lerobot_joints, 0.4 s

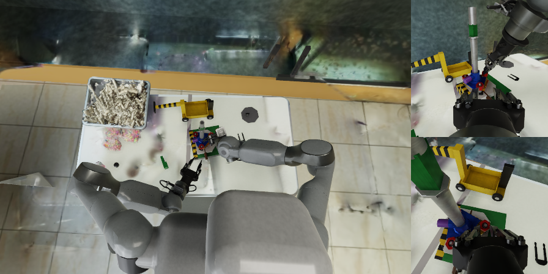R joints 3 65 -81 87 105 -14 40, 511 17 92, 45 24 -86, 47 -88 0, 24. L joints 14 -44 95 -107 -52 -28 -62, 360 83 145, 84 -33 -43, -37 -93 0, 37. Camera 70 47 1388, 32 0 -95, 5 -100 1
{"right_j1.pos": 3.4, "right_j2.pos": 64.6, "right_j3.pos": -81.1, "right_j4.pos": 86.6, "right_j5.pos": 105.3, "right_j6.pos": -13.7, "right_j7.pos": 39.6, "right_grip.pos": 27, "left_j1.pos": 14.1, "left_j2.pos": -44.1, "left_j3.pos": 95.1, "left_j4.pos": -107.0, "left_j5.pos": -52.2, "left_j6.pos": -27.7, "left_j7.pos": -62.3, "left_grip.pos": 41}

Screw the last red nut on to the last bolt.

{"right_j1.pos": 3.3, "right_j2.pos": 64.5, "right_j3.pos": -81.4, "right_j4.pos": 86.8, "right_j5.pos": 105.2, "right_j6.pos": -13.5, "right_j7.pos": 39.5, "right_grip.pos": 45, "left_j1.pos": 14.1, "left_j2.pos": -44.1, "left_j3.pos": 95.1, "left_j4.pos": -107.0, "left_j5.pos": -52.2, "left_j6.pos": -27.7, "left_j7.pos": -62.3, "left_grip.pos": 42}
